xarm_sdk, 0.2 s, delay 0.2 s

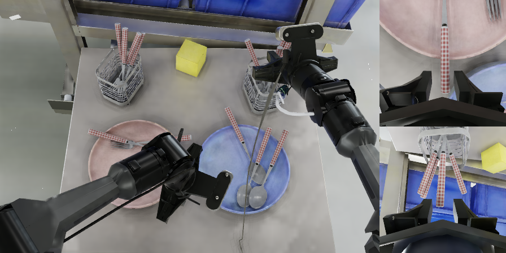R 494 -202 194, 81 13 -57, -17 99 -1, 30. L 245 -6 50, 5 -13 -99, 90 -42 11, 32. Camera -2 8 860, 44 -3 -90, 1 -100 3
right.set_servo_cartesian([493.6, -201.5, 194.1, -178.8, 55.3, -169.2])
right.set_gripper_position(304)
left.set_servo_cartesian([244.9, -6.2, 50.4, 173.9, 5.7, 64.4])
left.set_gripper_position(326)

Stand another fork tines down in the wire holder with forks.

right.set_servo_cartesian([465.6, -208.7, 210.2, -179.5, 54.7, -170.3])
right.set_gripper_position(321)
left.set_servo_cartesian([247.3, -7.3, 49.6, 173.9, 5.9, 64.4])
left.set_gripper_position(0)
